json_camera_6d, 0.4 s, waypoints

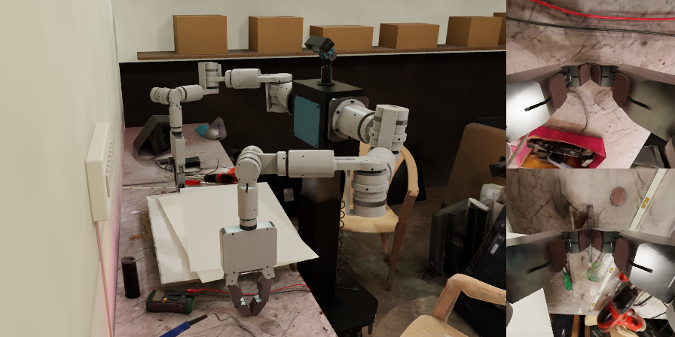R -343 107 2207, 0 94 34, -28 -33 90, 15. L -10 424 1381, 0 94 35, 97 -9 23, 15. Base. Camera 876, 0 -94 -34
{"right": {"position": [-0.343, 0.107, 2.207], "rotation": [-0.961, 0.093, -0.261, -0.277, -0.331, 0.902], "gripper": 0.015}, "left": {"position": [-0.010, 0.424, 1.381], "rotation": [-0.245, -0.335, 0.910, 0.970, -0.089, 0.228], "gripper": 0.015}, "base": [0.000, 0.000, 0.000]}

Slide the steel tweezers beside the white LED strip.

{"right": {"position": [-0.363, 0.107, 2.207], "rotation": [-0.961, 0.097, -0.260, -0.277, -0.333, 0.901], "gripper": 0.016}, "left": {"position": [-0.009, 0.424, 1.381], "rotation": [-0.244, -0.332, 0.911, 0.970, -0.090, 0.227], "gripper": 0.015}, "base": [0.000, 0.000, 0.000]}
